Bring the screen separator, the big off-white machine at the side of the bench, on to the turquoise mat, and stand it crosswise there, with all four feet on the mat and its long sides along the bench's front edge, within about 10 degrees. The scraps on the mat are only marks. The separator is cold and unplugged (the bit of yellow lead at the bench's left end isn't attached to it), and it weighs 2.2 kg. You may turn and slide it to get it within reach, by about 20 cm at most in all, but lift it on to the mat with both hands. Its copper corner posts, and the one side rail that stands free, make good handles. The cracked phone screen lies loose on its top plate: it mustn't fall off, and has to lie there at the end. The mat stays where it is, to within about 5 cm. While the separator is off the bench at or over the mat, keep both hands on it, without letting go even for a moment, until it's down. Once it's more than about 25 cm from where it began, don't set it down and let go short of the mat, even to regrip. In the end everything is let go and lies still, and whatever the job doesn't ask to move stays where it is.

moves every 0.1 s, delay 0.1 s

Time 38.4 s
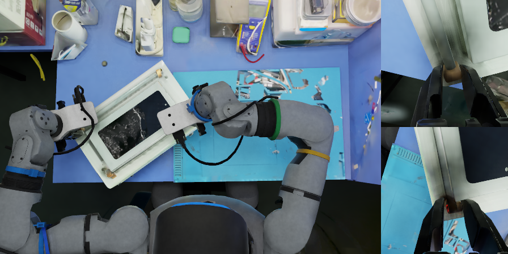C585 R493679268467594492462494592022e548636259 L429679263513599502529498404021e422627217

R513500496501505500490 L511501505500504501490
R512501497501505500490 L511501506500503501490
R513501499501505500490 L512500507500503501490
R515500499501506501490 L514500507500503501490
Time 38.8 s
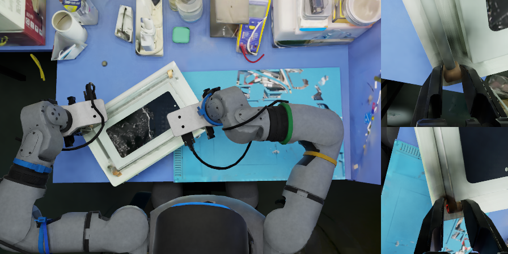C585 R498679267467594494467494594022e552637258 L434679266513599502523498403021e422627220

R514500499500506501490 L514500507500503501490
R514500498500505500490 L514501507500503501490
R514500499500505500490 L513500507500503501490
R512500500501505500490 L511500506
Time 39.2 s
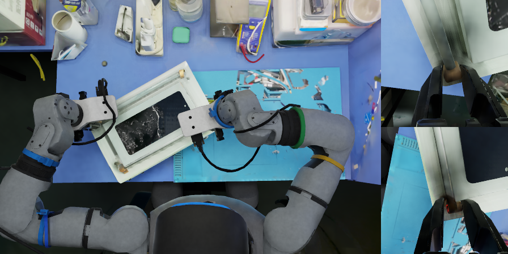C585 R503679266466594496472494596022e557637255 L440679268513599501518498402021e423628224

R511500500501505501490 L511500506500502501490
R512500500501505501490 L512500507500502501490
R513500500501505501490 L513500508500502500490
R513500501501505500490 L513500508501502500490
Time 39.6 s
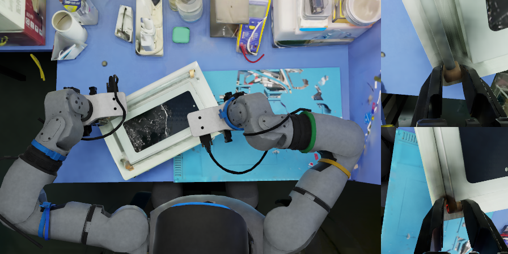C585 R507679266466594497476495597022e561637253 L444679270513599500514498401021e423628228

R513500501501505500490 L513500508501502500490
R514500501501505500490 L514500507500502501490
R514500500501505501490 L515500507500502501490
R509500501501504501490 L509499505
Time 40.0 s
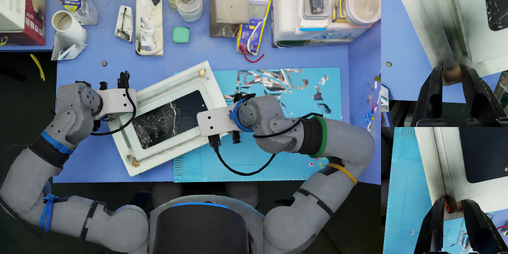C585 R513679265466594499481495598022e565637250 L450680273513599499508498400021e425629233

R508499501501503501490e508496493 L508499505500500500490
R510499502501504501490e508495491 L510499506500501500490
R513500501501505500490 L514499508
R513501501501505500490 L514500507500501501490
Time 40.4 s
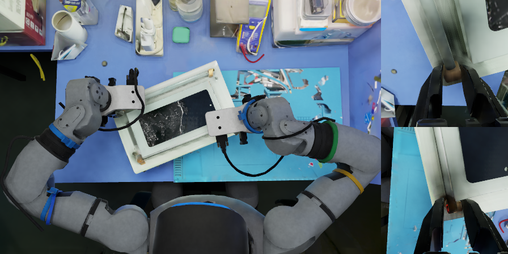C585 R516679265466594500484495599022e568635247 L453679275513599499505498400021e427629236

R513501501501504500490 L514500507500501501490
R513500501501504501490 L514499508501502501490
R512500501501504501490 L512499507
R511500500501504500490 L512499507501501500490
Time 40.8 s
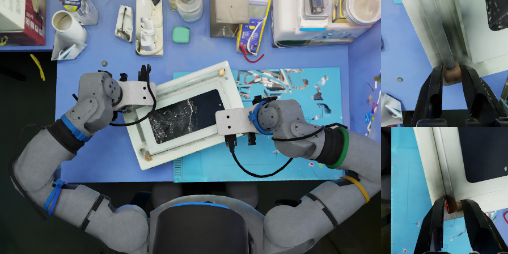C585 R522679265466594501490495599022e572634242 L459680277513599498500498400021e430629241

R512500500501504500490 L513499507501502500490
R513500500501505500490 L514498507
R513500500501505501490 L514498507501502501490
R513500500501505501490 L514498507501502501490
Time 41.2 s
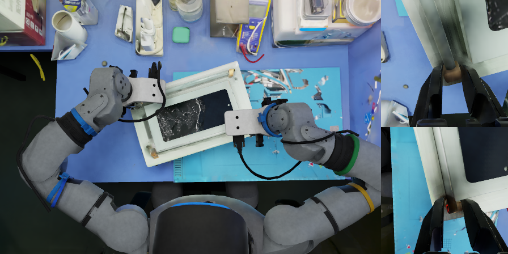C585 R526679264467594503493495600022e575633239 L463680279514599497497498400021e432630245

R513500500501504501490 L515498507501502501490
R509500501501503500490 L509498506
R509500501501503500490 L509498506501501501490
R510501500501504500490 L511498506e511493507
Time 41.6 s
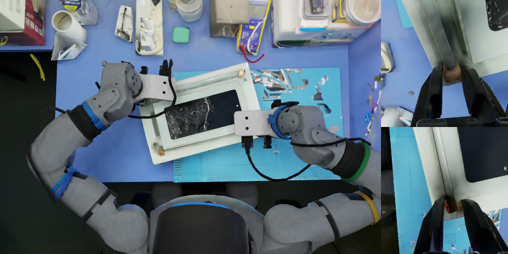C585 R530679263467594504498495600022e577632234 L468680281514599496493497400021e435630248

R513501499501504500490 L514498506501502501490e513492509
R513501499501504501490 L514499505501502501490
R513502497500504501490 L514501505500502501490
R512502499501504501490 L513500505
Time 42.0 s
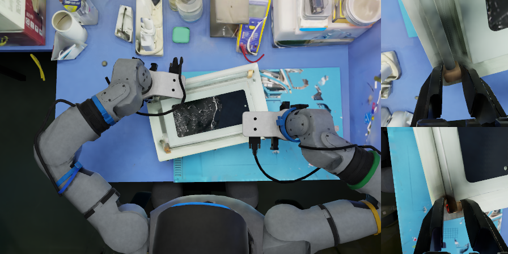C585 R534679263467594506502495600022e579630229 L473681282514599496489498401021e439629251

R511501500501504501490 L513499506501501501490
R512501500501504501490 L513498506501501501490
R512502500501504501490 L514498506501502501490
R512502500501504501490 L514498507
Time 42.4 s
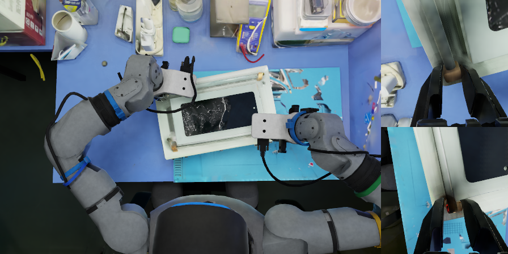C585 R539680261467594507507495600022e580626224 L480682284514599495484497401021e444630254

R512502500501504501490 L514498507502502501490
R509501501501503501490 L510498506
R508501502502503501490 L510498506502501501490
R510502501502504501490 L512498506502502502490
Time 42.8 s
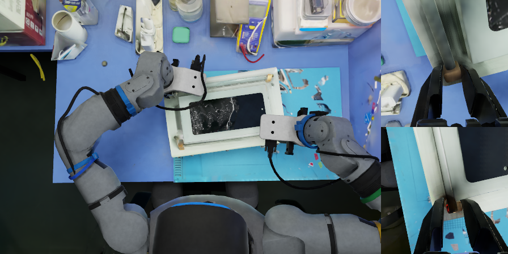C585 R543680260468594508510495599022e579623220 L484682285514599494481497402021e447630257

R512503500501504501490 L515498506502502502490
R511503500501504501490 L513498506502502502490
R509503500501504502490 L511498506
R506502501501503501490 L507497504
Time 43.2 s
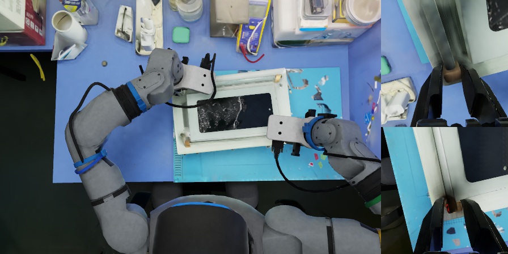C585 R547681260469594510514494599022e578620218 L489683287514599494477497403021e452631258

R505503501 L506497504501501501490e510492501
R506503501500503502490 L507497504e510492501
R508504499500503502490 L509499503501501501490
R507504497499503501490 L509500502
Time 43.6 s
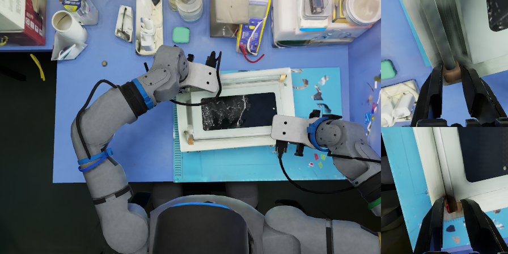C585 R549681260469594511515493599022e578618216 L492683288513599494476498403021e455630259

R506504499500503501490 L508499503501501501490
R506504499500503501490 L507498503
R505504499499503502490 L506498502501501502490
R505504498499503502490 L506498501
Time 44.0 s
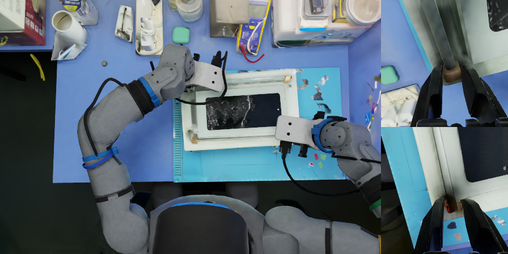C585 R551682260469594512517493598022e577616216 L494684288514599494474498403021e457631260

R504503499499503502490 L505498501
R503503499 L504497502
R503503500 L503497502502501501490
R503503499 L504497502
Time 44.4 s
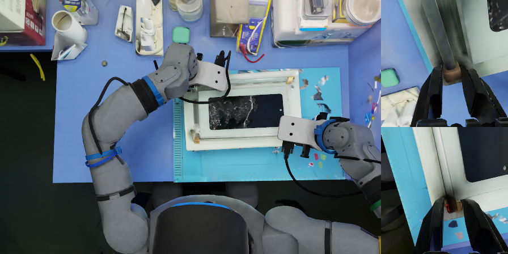C585 R552682259469594512518493598022e577616215 L496684289514599493474497403021e459631260

R504503499 L505498502
R505503499500503501490 L505498502502502501490
R504504499500503501490 L505498502
R504504499499503501490 L505498502e509493500
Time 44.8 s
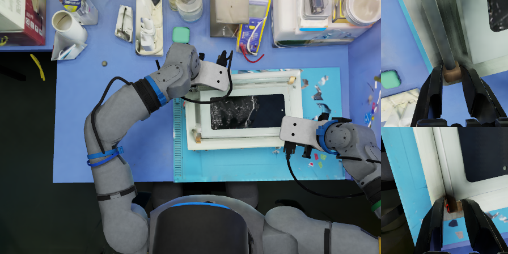C585 R553682259469594513519493598022e577615215 L497684289514599494473497404021e460631261

R505504498499503501490 L506498502e509493500
R505504498499503501490 L506498501
R505504498499503501490 L506498501501501501490
R504503499499503502490 L504497502
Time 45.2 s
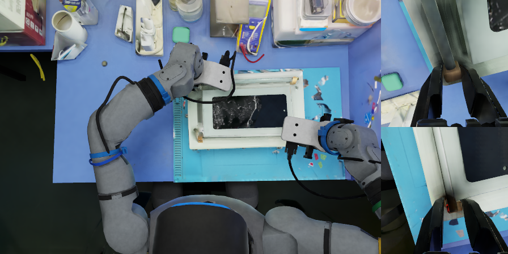C585 R554682259469594513520493598022e576615215 L498685289513599494472498404021e462631261

R503503499 L503496502
R502503499 L502496501
R502503498 L501496501
R502503498 L501496501
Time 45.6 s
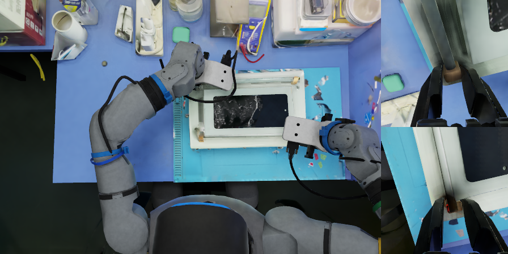C585 R555682259469594513520493598022e576615215 L499685290514599494472498404021e462631261

R501503498 L501496501
R501502499 L501497501
R501502499 L501497501
R501502499 L501498500
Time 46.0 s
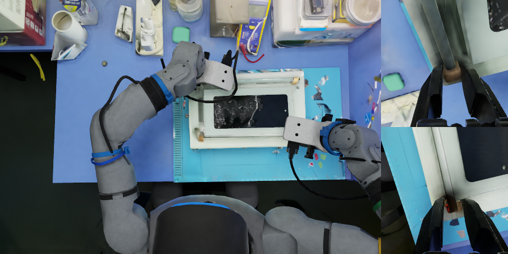C585 R555683259468594513522494597022e576615215 L499684290512599494472498404021e463630261

R501501499
hold
hold
hold
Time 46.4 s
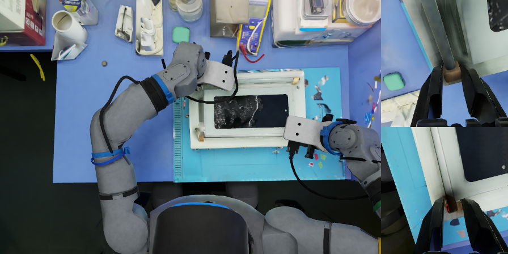C585 R555683259468594514522494597022e576615215 L499684290512599494472498404021e463630261

R500504499 L500502501
R500506499 L500504501
R501506499 L501505501
R501505499 L501506500
R501505500 L500507500
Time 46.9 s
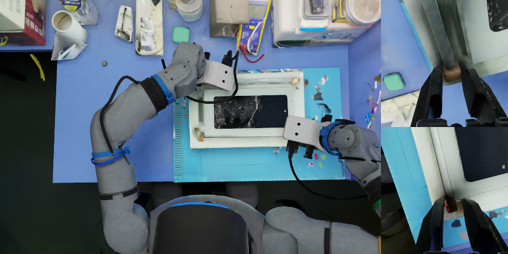C585 R555684259467594513524494597022e577616215 L499685290512599495472498404021e463630261

R500506500 L500507500
R500505499 L500507500
R500505499 L500507500
R500505500 L500506500
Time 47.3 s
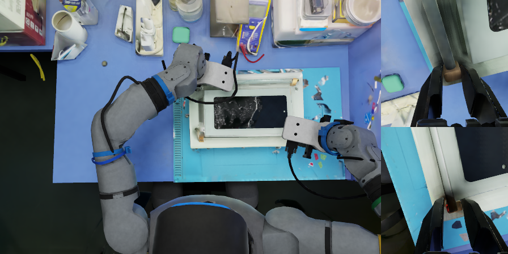C585 R555686259467594513524495597022e577617216 L499687290512599495472498404021e463631261

R500505500 L500506500
R500504499 L500506499
R501504499 L501506499
R500505500 L500507499
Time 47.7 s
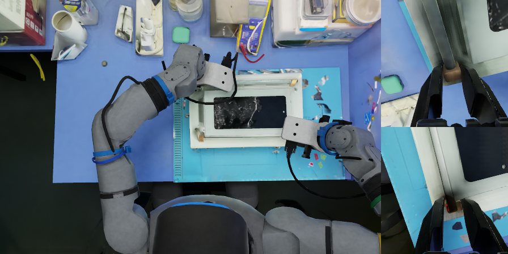C585 R555687259467594513524495597022e578618216 L499688290513599495472498404021e463632261

R500506500 L500508499
R501505500 L500508499
R501506500 L500509499
R501507500 L500510498
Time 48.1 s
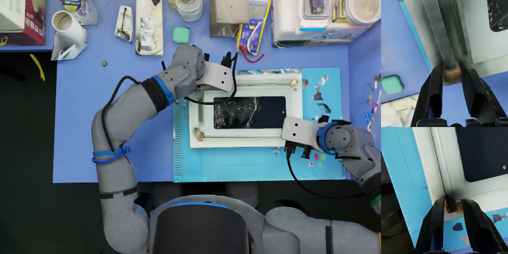C585 R555688259467594512523495597022e578618216 L499688290513599495472499404021e463632261

R502507500 L501510498
R502507500 L501508498
R502507500 L501508498
R502507500 L501508498
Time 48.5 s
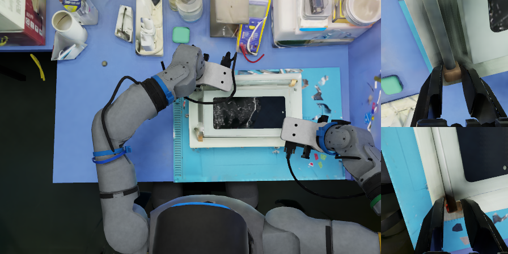C585 R554688259466593512522495597021e578618216 L499688290513599495472498404021e463632261

R502507500 L501508498
R502507500 L501508498
R502507500 L501508498
R502507500 L501508498
R502507500 L501508498
R502507500 L501508498
R502507500 L501508498
R502507500 L501508498
R502507500 L501508498
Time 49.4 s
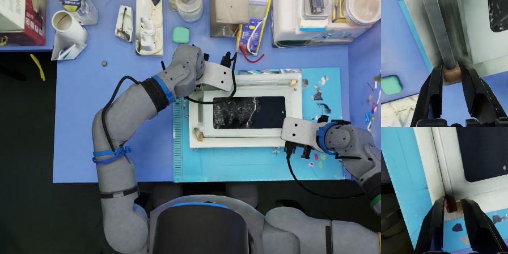C585 R554688259466593512522495597021e578618216 L499688290513599494473498404021e463633261

R502507500 L501508498
R502507500501500498524 L501509498500501501524
R502507500501500498524 L501510498500501501524
R501505498500500499518 L500509497499501501518
R499505492496499500500 L498507494497501502500
R500500490496499500500 L498501494497501502500
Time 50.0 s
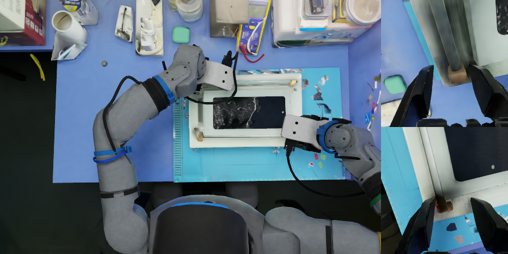C585 R555688261468593517523490597044e578618216 L500689291513599497472501404043e463632261

R502494489496499500500 L498495495497501502500
R499494490496498501500 L498495497
R495494490496498503500 L498492498
R496492490496498503500 L498490498
